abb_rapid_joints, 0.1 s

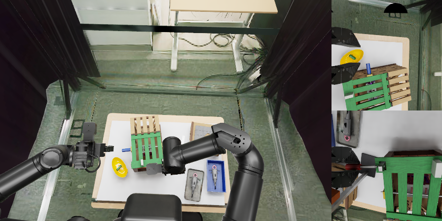R joints -104 -20 119 -122 -100 68 -32, 364 -84 170, 36 -9 -93, 93 16 34, 15. L joints -156 84 -152 -138 153 33 69, 367 261 312, 35 0 -94, 0 -100 0, 37. Camera 65 -44 1292, 47 2 -88, 4 -100 0
T_ROB_R: MoveAbsJ [-103.5,-19.5,119.2,-121.7,-99.9,68.0,-31.7], vmax, fine, tool0;
T_ROB_R: g_MoveTo 15.0;
T_ROB_L: MoveAbsJ [-155.9,83.9,-152.1,-137.6,153.0,33.3,69.2], vmax, fine, tool0;
T_ROB_L: g_MoveTo 37.3;

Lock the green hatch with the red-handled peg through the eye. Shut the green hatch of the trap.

T_ROB_R: MoveAbsJ [-103.2,-18.2,118.9,-120.6,-100.9,67.9,-32.3], vmax, fine, tool0;
T_ROB_R: g_MoveTo 8.4;
T_ROB_L: g_MoveTo 37.7;
